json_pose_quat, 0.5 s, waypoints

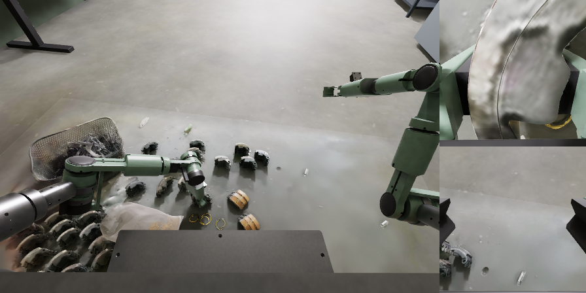R 736 -420 467, 74 2 -67, 2 -100 -1, 75. L 528 105 24, 0 0 -100, -73 -69 0, 33. Base. Camera 107 0 928, 64 0 -77, 0 -100 0
{"right": {"position": [0.736, -0.420, 0.467], "rotation": [0.009, -0.913, -0.005, -0.408], "gripper": 0.075}, "left": {"position": [0.528, 0.105, 0.024], "rotation": [0.002, 0.919, -0.395, 0.000], "gripper": 0.033}, "base": [0.000, 0.000, 0.000]}

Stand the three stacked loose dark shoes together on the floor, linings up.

{"right": {"position": [0.737, -0.420, 0.467]}, "left": {"position": [0.526, 0.108, 0.032], "rotation": [0.001, 0.919, -0.394, -0.002], "gripper": 0.020}, "base": [0.000, 0.000, 0.001]}
